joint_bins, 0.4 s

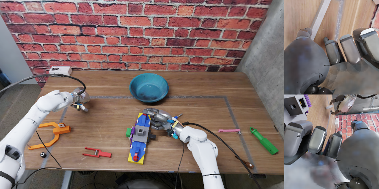R joints -55 -6 -4 -102 15 -38 23, 564 8 155, 17 97 19, -64 -4 76, 31, tips -21 -135 248, -18 -175 248, -3 -137 150, 18 -140 143, 34 -151 127. L joints 13 50 45 -67 77 -26 -3, 685 391 44, 19 45 -87, 93 -37 1, 36, tips -47 143 238, -47 189 238, -19 146 142, 0 150 131, 19 159 122. Camera 41 8 890, 66 1 -75, 2 -100 0

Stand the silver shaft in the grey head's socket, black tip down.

128 128 128 128 128 128 128 91 128 128 128 128 128 128 128 128 128 128 128 128 128 128 128 112 118 138 169 144 121 158 98 128 128 128 128 128 128 128 128 128 128 128 128 128 128 128
